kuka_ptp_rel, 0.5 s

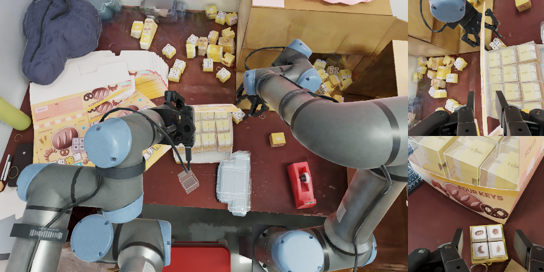R joints -77 -118 -105 -69 128 -123, 485 -129 49, -42 53 -74, 79 62 0, 58. L joints -90 -46 -136 -50 69 83, 328 47 329, 58 -35 -74, -81 -10 -58, 25. Camera 20 -16 968, 36 2 -93, 8 -100 1

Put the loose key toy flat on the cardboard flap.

R: PTP_REL {A1 0.10, A2 -0.96, A3 -0.38, A4 1.27, A5 -0.02, A6 -0.13}
R: GRIP(58.2)
L: PTP_REL {A1 -0.95, A2 -1.47, A3 -0.63, A4 2.38, A5 0.58, A6 -0.80}
L: GRIP(25.7)
